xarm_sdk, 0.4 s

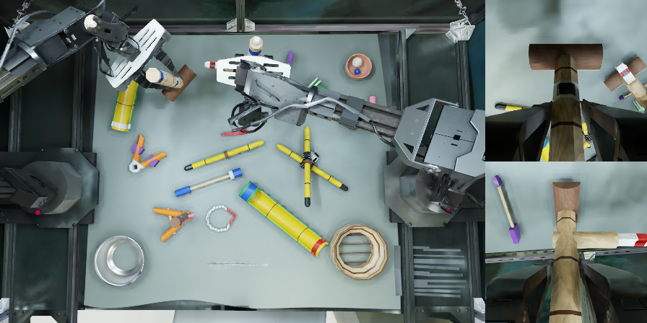R 291 -28 124, 49 -1 -87, 7 100 3, 26. L 238 157 156, -12 -41 -90, 69 -69 22, 26. Camera 3 -2 854, 7 0 -100, 0 -100 0
right.set_servo_cartesian([291.0, -28.4, 123.7, 178.0, 29.2, 174.9])
right.set_gripper_position(361)
left.set_servo_cartesian([238.1, 157.4, 155.9, 166.4, 21.5, 40.3])
left.set_gripper_position(359)

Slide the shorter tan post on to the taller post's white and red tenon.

right.set_servo_cartesian([297.0, -36.6, 121.8, 178.6, 30.2, 175.0])
right.set_gripper_position(0)
left.set_servo_cartesian([273.1, 136.1, 135.9, 170.4, 26.8, 59.5])
left.set_gripper_position(0)
